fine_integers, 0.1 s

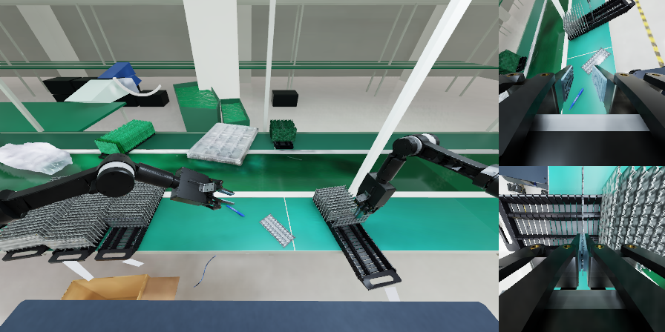R 541 -466 121, 0 0 -100, 99 16 0, 1. L 512 76 263, 29 -67 -68, -92 -1 -38, 30. Base. Camera 107 1 750, 77 0 -63, 0 -100 0
54092,-46559,12135,-20344,-23937,25,79,51245,7564,26343,17604,-20255,11084,2965,0,0,0

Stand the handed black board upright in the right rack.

54071,-46561,11906,-20334,-23942,42,0,51234,7543,26363,17588,-20264,11088,3256,-1,0,-6
